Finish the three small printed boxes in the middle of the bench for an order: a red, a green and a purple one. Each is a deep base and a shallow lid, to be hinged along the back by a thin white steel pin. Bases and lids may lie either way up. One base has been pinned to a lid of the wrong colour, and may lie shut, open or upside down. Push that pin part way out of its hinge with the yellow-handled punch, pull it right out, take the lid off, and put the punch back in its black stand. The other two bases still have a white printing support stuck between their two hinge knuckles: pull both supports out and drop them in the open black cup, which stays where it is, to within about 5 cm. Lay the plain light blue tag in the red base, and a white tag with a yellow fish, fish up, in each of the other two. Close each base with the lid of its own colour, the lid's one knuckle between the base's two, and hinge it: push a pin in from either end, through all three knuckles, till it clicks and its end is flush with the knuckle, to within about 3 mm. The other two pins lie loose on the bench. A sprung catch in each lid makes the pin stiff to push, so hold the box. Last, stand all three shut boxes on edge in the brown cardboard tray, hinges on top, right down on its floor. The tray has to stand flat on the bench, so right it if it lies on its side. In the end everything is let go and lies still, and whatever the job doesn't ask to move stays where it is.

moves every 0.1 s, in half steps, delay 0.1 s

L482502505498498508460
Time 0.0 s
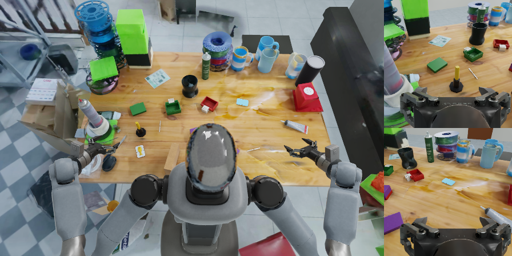C561 R622755372469560574593502538103e617722232 L398752375529560575593501464104e404720234

L462502510497496516460
L423500522494492532460e467438514
L389502529490488545460e455418522
L375498532491488553466
L368492535491488557479
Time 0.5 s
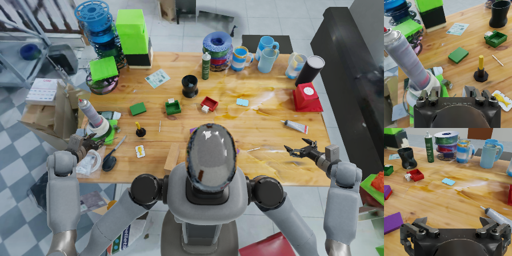C561 R622755372469560574593502538103e617722232 L379753380506568573592525470044e397710238

L372474540495492560492e460438540
L376460544497496560500e464434542
L386448548497498562500
L394434553501500564500
L415418562503504564500
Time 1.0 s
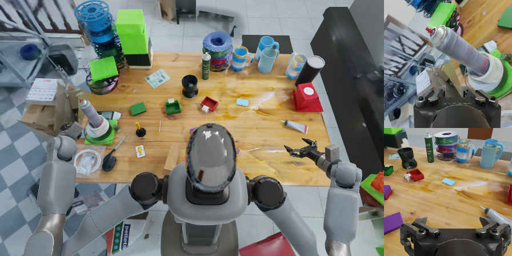C561 R622755372469560574593502538103e617722232 L344741393459558570561575473030e387698250

L427408568505506564500
L454398576507510564500
L472398577509514564500e474512547
L500396584509518562500e476524545
L516398583511520560500
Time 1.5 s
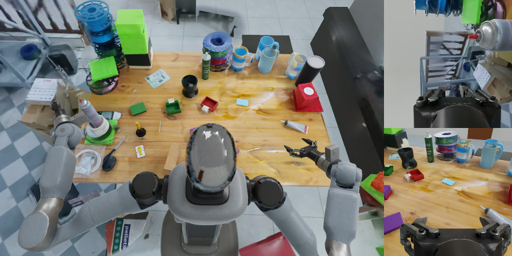C561 R622755372469560574593502538103e617722232 L333717410442526578510596475030e380696261

L544402586513524557500
L556416579511524556500
L580426576511528554500e484520541
L590434572510530550500e486524541
L605448565510532548500
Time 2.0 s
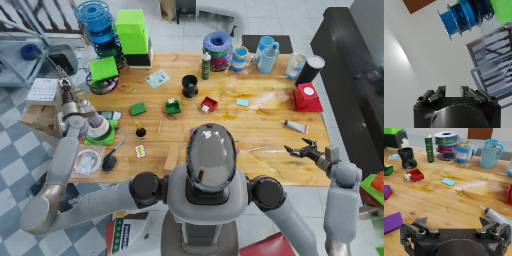C561 R622755372469560574593502538103e617722232 L351692433463486592450586492030e375698273

L613456557510532548500
L622480546508532544500
L626490540508534542500
L632506532506534540500
L629514524506534538500
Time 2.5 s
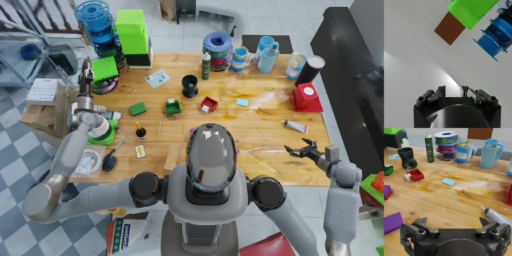C561 R622755372469560574593502538103e617722232 L384685445502470595421558520030e373699283

L633528514506536536500e496512534
L628536506506536536500e496512534
L626542496506536534500
L624546488506536534500
L617564480502536532500
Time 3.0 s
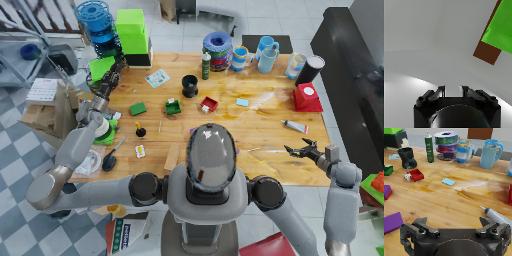C561 R622755372469560574593502538103e617722232 L416692445540471587418531548030e372701291

L613572474501536530500
L605580467501536530500
L600584459499536530500
L590590454499536530500
L586594448499538528500
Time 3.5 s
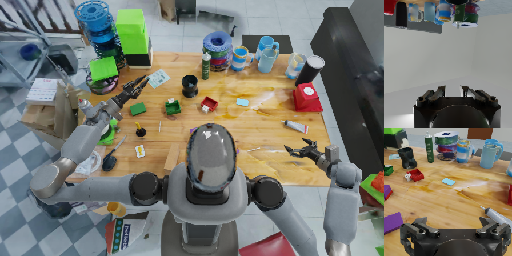C561 R622755372469560574593502538103e617722232 L446712436573486567434507575030e372701299

L573600442497536528500
L565602437497536528500
L555606431497538528500
L549610430497538528500
L535612428495536526500
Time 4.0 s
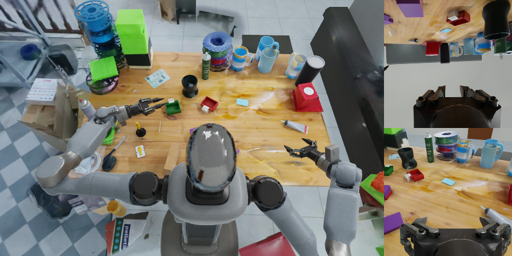C561 R622755372469560574593502538103e617722232 L465741417594513533468493594030e373702309

L526610425495536526500
L514612423493536528500e506492540
L506612422493536528500e508490544
L494608424495536526500
L486604427495534524500
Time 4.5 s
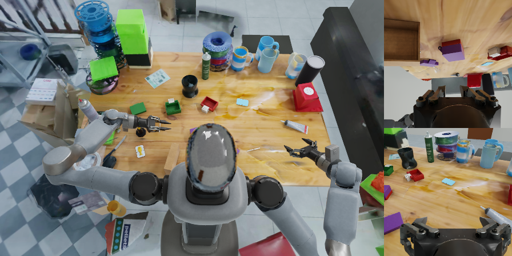C561 R622755372469560574593502538103e617722232 L469771396593537499503494600030e374702318

L481594439493528522500
L481580447493524518500
L486552469497516512500
L491534480498508508500
L496514492
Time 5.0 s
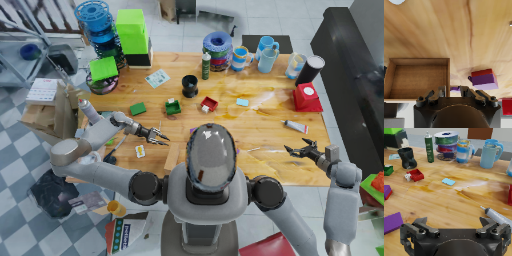C561 R622755372469560574593502538103e617722232 L466788384585550481522500598030e376703325

L500504498e502492508
L500500500e502492508
hold
hold
hold
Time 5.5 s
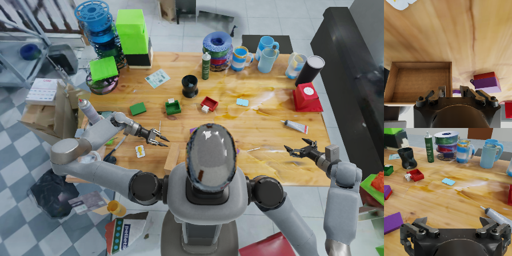C561 R622755372469560574593502538103e617722232 L465789384584551480523500597030e376702326

L508502498
L514506493
L529514485500504500500
L541520478
L547522478
L543524480
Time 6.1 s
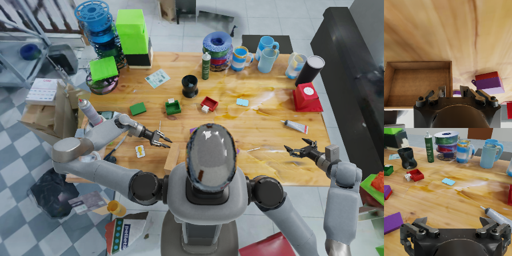C561 R622755372469560574593502538103e617722232 L471792382584551480523499597030e377703328

L533518484
L521512487
L510506494498500500470
L504502494498502500470
L502500496500502500481
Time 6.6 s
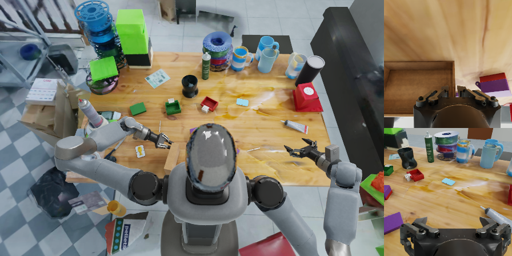C561 R622755372469560574593502538103e617722232 L477795380584551480524500597011e378704330

hold
hold
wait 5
L500490500
L500480500
L506462510498496498498
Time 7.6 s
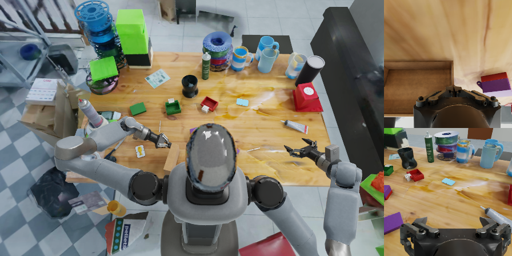C561 R622755372469560574593502538103e617722232 L477794379584551479524500597004e378703330

L513450515498492496498
L526436533498484490498
L538426548493476486498
L546418572489466485498
L550412586487458485498
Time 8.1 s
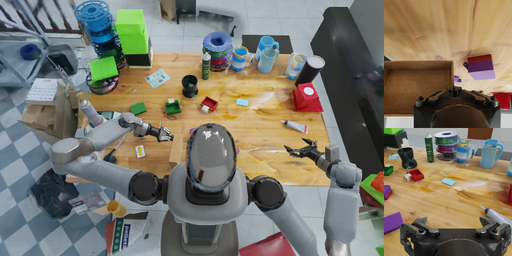C561 R622755372469560574593502538103e617722232 L483779388590543491509504600004e376702326

L541414596481452485498
L533418603477448483498
L517438601473448487498
L507454594470450491498
L488476587466446496498
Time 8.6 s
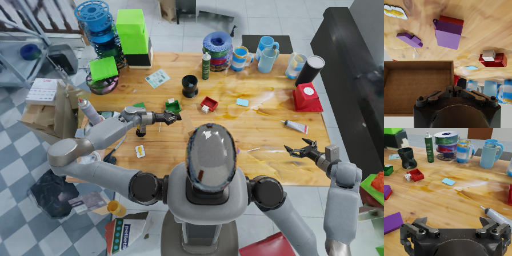C561 R622755372469560574593502538103e617722232 L490761415590534527464527589004e376700325

L478492577462444498498
L464518552456448502498
L458534534454452506498
L450552508450454508498
L449562486448458511498
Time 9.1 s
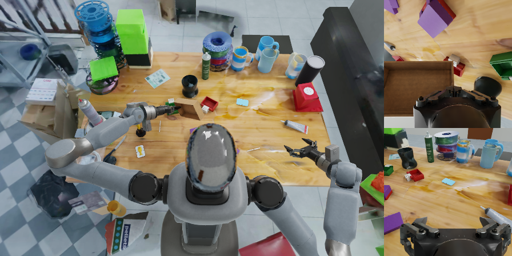C561 R622755372469560574593502538103e617722232 L480766430568553551427553543004e376699324

L448568460449462513498
L449568444449466515498
L454568416445472515498
L455566402445474515498
L458558386445478513498
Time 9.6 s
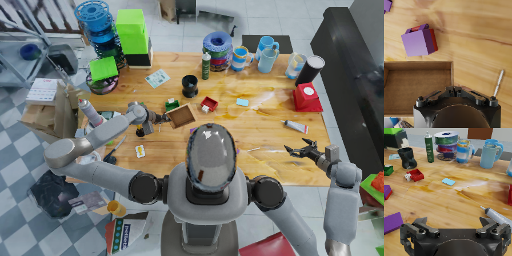C561 R622755372469560574593502538103e617722232 L466785415544583535414550488004e376698324

L464550380445480513498
L470536379449484513498
L478524381452488510498
L482514375452488508498
L483508367450490506498
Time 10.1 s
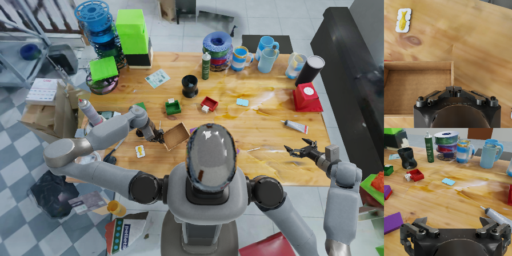C561 R622755372469560574593502538103e617722232 L457795379530595492415523453004e376697324

L490502372452492504498
L494498382454492504498
L498506414466496502498
L499520438476498501498
L500528466486498501498e507492518
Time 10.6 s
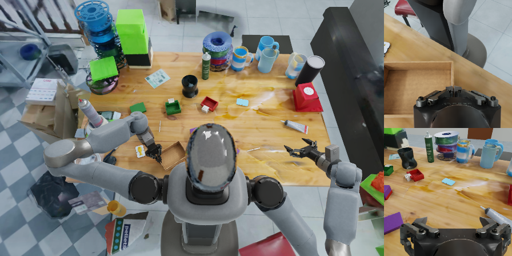C561 R622755372469560574593502538103e617722232 L455797353528588461417502444004e376696324

L499532488e507490520
L498522502
L498514502
L500506502
hold
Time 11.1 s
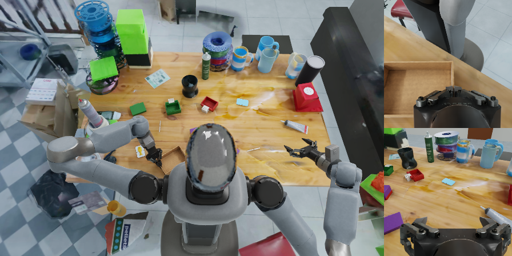C561 R622755372469560574593502538103e617722232 L455802351528587459417500444004e377696327

hold
hold
L502502502500500500527
L502500502500500500527
L500500500500500500521
L500500500500500500506
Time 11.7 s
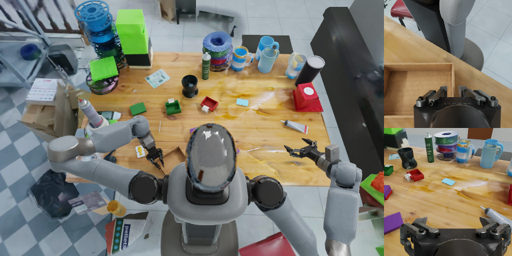C561 R622755372469560574593502538103e617722232 L455802351528587459417500444026e377696327

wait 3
L498500500
L498498502
L494484508
L491472514
L485454531
L482442541502498502500
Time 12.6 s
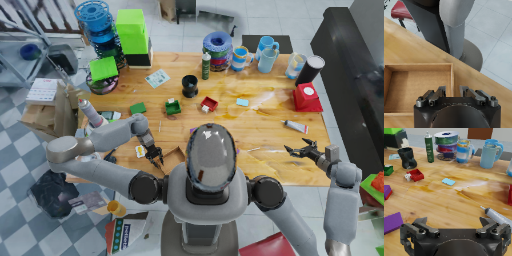C561 R622755372469560574593502538103e617722232 L454798352528586458417500444029e377694327

L491454565508498508540e511464523
L502468580513498513540e524454549
L511480604521502519540
L516490623525502523540
L521494637531504525533
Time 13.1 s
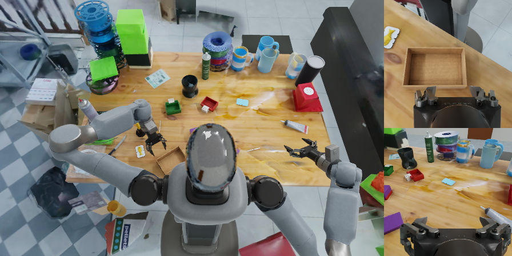C561 R622755372469560574593502538103e617722232 L454789372518593468417496444076e383686337

L521498643533506524520e570448587
L523502641535508522507e574452580
L517506643539510524500
L519512645543514522500
L525516649545520520500
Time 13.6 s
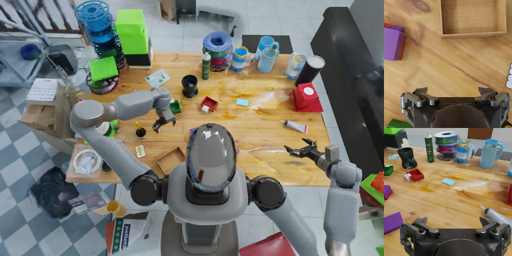C561 R622755372469560574593502538103e617722232 L460790409495600501414496449103e400677358

L525520641543522516500
L523526633541524514500
L516528615537522512500
L515528599531522511500
L507522566520514507500
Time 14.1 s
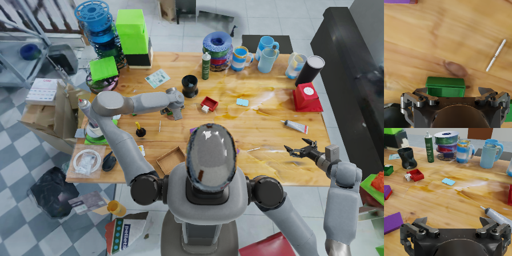C561 R622755372469560574593502538103e617722232 L466796447487589543404500471103e414679370

L502514536512508503500
L499506518506504500500
L498504504
hold
hold
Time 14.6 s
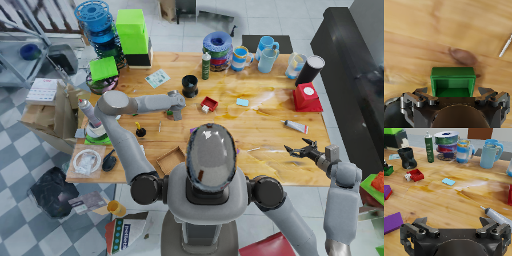C561 R622755372469560574593502538103e617722232 L467798452488587548403500475103e417681372

hold
L498508504
L498516508
L495526514
L495534518
L493530514
L496520510
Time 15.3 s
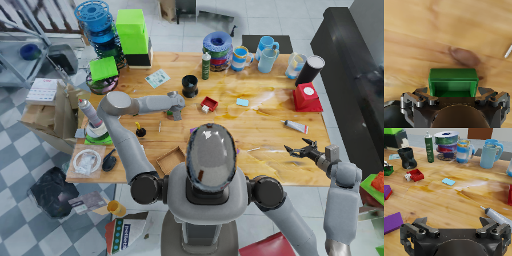C561 R622755372469560574593502538103e617722232 L466804454488587548403501474103e418684374

L498508508500500502460
L500502502500502502460
L500500500500500500460
L500500500500500500460
L500500500500500500460
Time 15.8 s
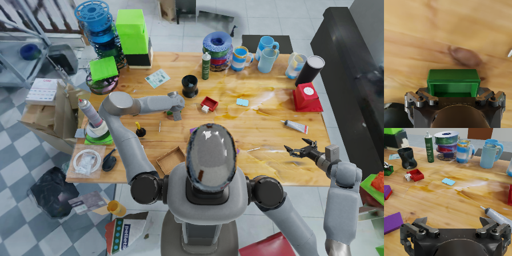C561 R622755372469560574593502538103e618722233 L466805456487587548403500475094e419685374

hold
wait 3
R482500507502490502460 L500490498
R465502514504482504460 L500480498
R429504531506464506467e554466537 L508466494502508498490
R400504543508450508487e577460564 L517456489504514496490
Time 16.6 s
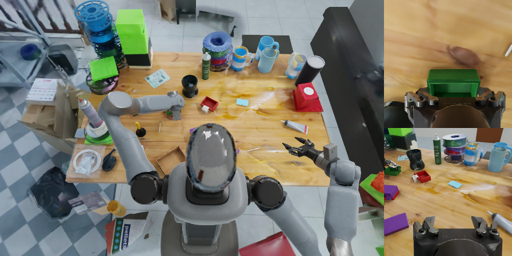C561 R614754376457556571586502551064e624720239 L466802455489586549403501476094e416683372

R382510546504444508500 L533458474508530494490
R378510550504444506500 L546466462512544491490
R375506554504444504500 L555472439513554489490
R374508552500446500500 L567466433515562487490
R380508550498450496500 L570464426517566487490
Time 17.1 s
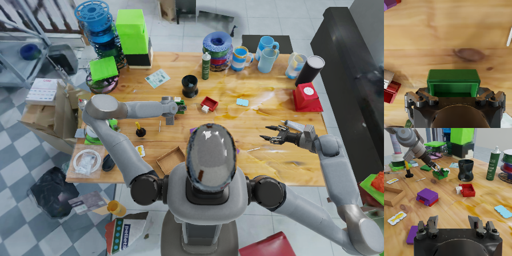C561 R584756387427551545554503584061e642712264 L476793448514581558401508512094e407678364

R388506548498456494500 L571462428517566487490
R386508552498460490500 L568464427515568485490
R380510554497458486500 L567462431517568485490
R378510552497460482500 L561464435519564487490
R381510556499464480500 L565460435519566485490
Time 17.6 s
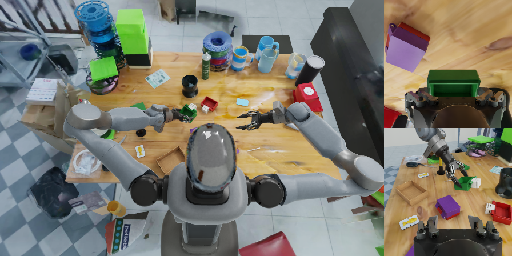C561 R553757400420558512516502599061e649693310 L494784430558567547430512570094e395676353

R392506551501470480500 L563460441519564485490
R406506547503476480500 L556462449519562487490
R440504533501486486500 L552468453515556489490
R463502522502492494500 L544470466516546491490
R489502511 L529480479512530493490
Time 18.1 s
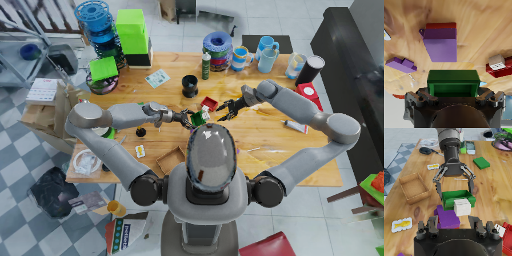C561 R529759411429570495493500600061e635681344 L511774412585552511485503599094e396677354

R496500502 L517488489506516496490
L508494498502508498490
L504496502
L502496504
L502496502
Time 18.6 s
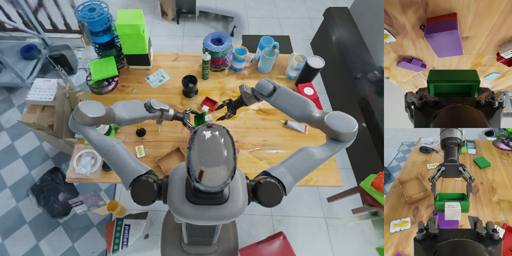C561 R529759411429571495493500600061e634681346 L513773411586550506493501600094e398677357

L502496500
L504496502
L504496502
L502496502
L502496502
L502496502
R494506500 L502496502
R488512499 L502496502
R478522497498500498500 L502496502
R468530494
R474526493
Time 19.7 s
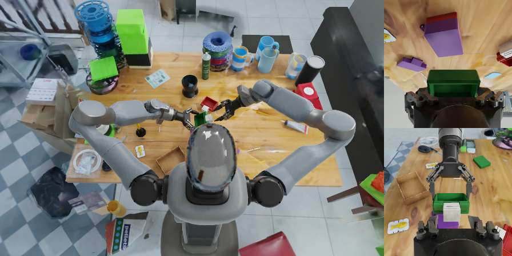C561 R526762411429571495493500600061e633682348 L513773411586550506493501600094e399677357

R484518493
R492508498500500500460
R496502496500500500460
R498500498500500500460
R498500498500500500464
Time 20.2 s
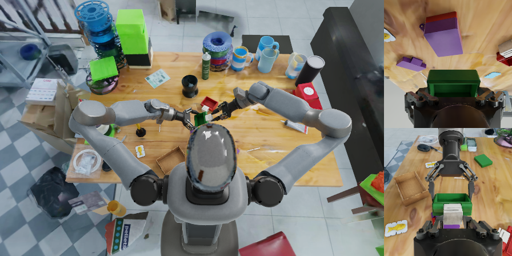C561 R523765411430571495494501600037e632683350 L513773411586550506493501600094e399677357

R498500498500500500464
R498500498500500500464
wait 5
R504494498
R508490500
R516482501
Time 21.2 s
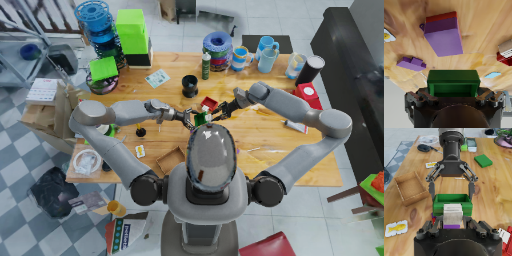C561 R523764410430571495494501600037e632682349 L514772411586550506493500600094e399677357

R524476503 L498504500
R528470505 L496506500
R530470505 L496504502
R520482509
R510494509
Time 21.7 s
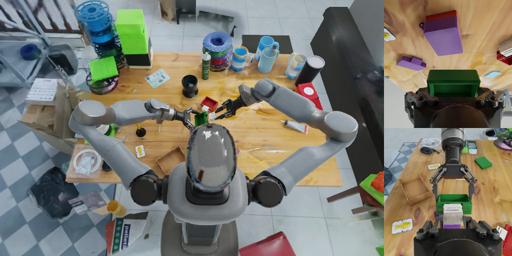C561 R528758410429570494493501600037e634681346 L514772411586550506493500600094e399677357

R506500504
R506502504
R504502506
R504502504
R504500504
R504500504
R504502504
R504502504
R504500504
R504500504
R504502504
R504502504
R504500504
R504500504
R504502504
R504502504
R504500504
R504500504
R504502504
R504502504
R504500504
R504500504
R504502504
R497498522504502498490 L484510505500500506490
R488496539510504496490 L471518511501500512490
R470494576520506491490 L437534527499498522490
R455492602527508489490 L412550538497500530490
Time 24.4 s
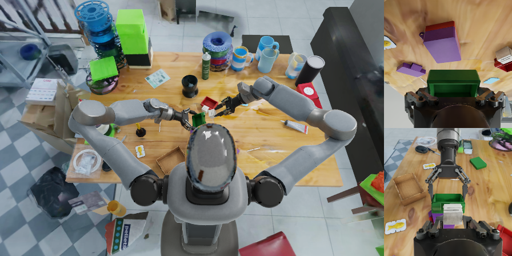C561 R526757416431572499495496600037e632680349 L509776412583556505493501600094e399676357

R448492617532508490490 L392560547498498536490
R450500617532506490490 L386562552500498540490
R448506625534504490490 L388560550500500538490
R444508629538504492490 L392558549498500536490
R444514631538504494490 L414556540499498530490
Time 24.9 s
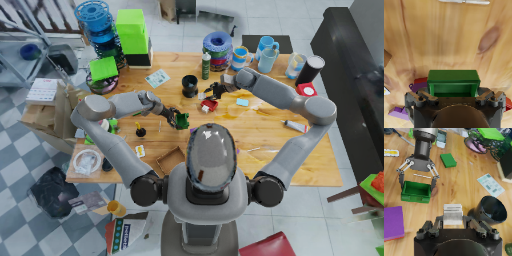C561 R510757449438574528499464593037e616679364 L478794423558582503493501600094e404672360

R444520629536500494490 L437554531499498522490
R448522625536498496490 L467548514499500512490
R454524620534500498490 L484542509
R461528610530500501490 L496528504
R463528600528498501490 L500516502
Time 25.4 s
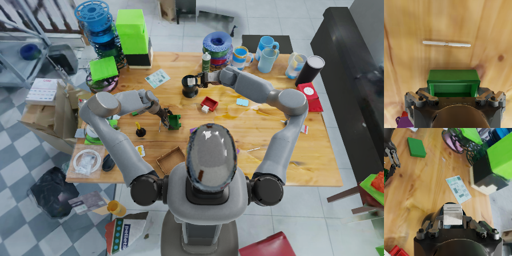C561 R496762476439564546496439579037e600686376 L470804427549587503492501600094e409674365

R481522571520498501490 L502504504
R494516546512500499490
R507508528506502498490
R504504510
R506500504
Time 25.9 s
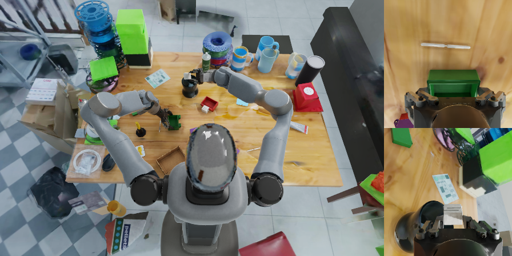C561 R491766488438557553495429571037e590693381 L470805427549587503492501600094e409675365

R506502504
R506502504
R506500504
R506502504
R506502504
R506502504
R506502504
R506500504
R504500504
R502500504
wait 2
